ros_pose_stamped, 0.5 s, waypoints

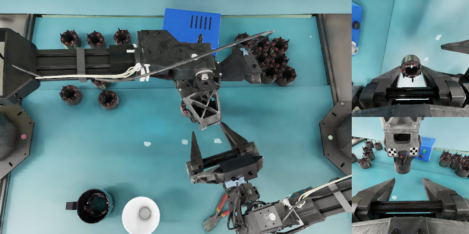R 2 -73 94, 92 29 -25, 30 -95 0, 64. L 66 -37 101, 0 1 -100, -93 -38 0, 46. Camera -129 3 677, 28 0 -96, 0 -100 0
right_pose: {position: {x: 0.0025, y: -0.0725, z: 0.0940}, orientation: {x: -0.781, y: -0.120, z: -0.605, w: 0.095}}
right_gripper: {position: 0.0637}
left_pose: {position: {x: 0.0663, y: -0.0371, z: 0.1012}, orientation: {x: -0.831, y: 0.557, z: 0.003, w: 0.002}}
left_gripper: {position: 0.0459}

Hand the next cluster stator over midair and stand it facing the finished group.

right_pose: {position: {x: 0.0025, y: -0.0595, z: 0.0932}, orientation: {x: -0.774, y: -0.137, z: -0.610, w: 0.103}}
right_gripper: {position: 0.0640}
left_pose: {position: {x: 0.0611, y: -0.0415, z: 0.1087}, orientation: {x: -0.819, y: 0.574, z: -0.006, w: -0.004}}
left_gripper: {position: 0.0197}
